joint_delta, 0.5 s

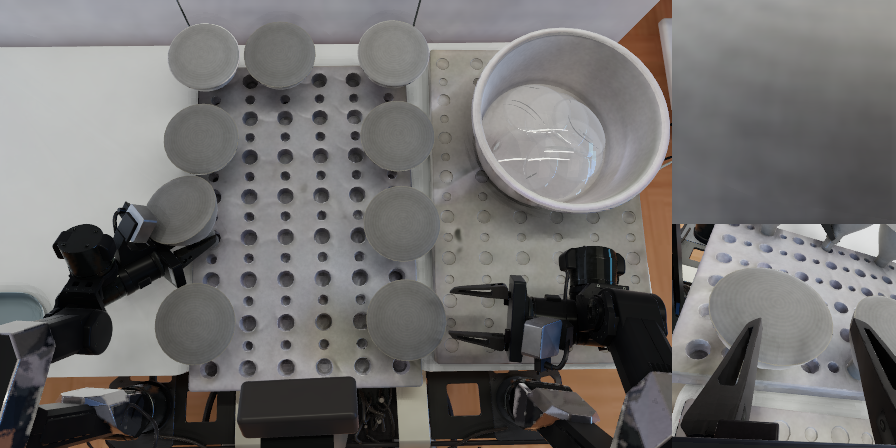R joints -7 77 -40 57 80 -114, 143 -182 168, 11 97 -21, 95 -4 29, 56. L joints -5 91 -14 -43 -44 4, 277 198 58, 52 -76 -40, -65 -65 39, 33. Camera 126 -9 868, 20 -1 -98, -2 -100 1

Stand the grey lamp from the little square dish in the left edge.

R500500500500500500501 L506521507478498553467
